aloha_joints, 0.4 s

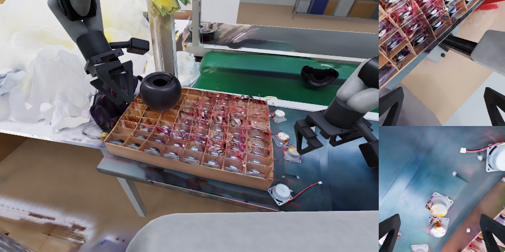R joints -24 97 -12 -139 -26 -70 -62, 335 -245 101, 1 0 -100, -24 97 -1, 89. L joints -118 35 -118 -71 67 46 -92, 396 209 204, -41 -37 -83, -62 -55 55, 89. Torso joints 480. Base. Camera 62 60 459, 70 0 -72, -1 -100 -1
[-2.066, 0.605, -2.062, -1.243, 1.178, 0.795, -1.597, 0.99, -0.411, 1.699, -0.202, -2.425, -0.452, -1.221, -1.084, 0.99, 0.480, 0.000, 0.000, 0.000]

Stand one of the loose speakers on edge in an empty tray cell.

[-2.066, 0.605, -2.061, -1.243, 1.177, 0.794, -1.597, 0.99, -0.411, 1.699, -0.203, -2.425, -0.452, -1.221, -1.084, 0.99, 0.480, 0.018, 0.008, -0.006]
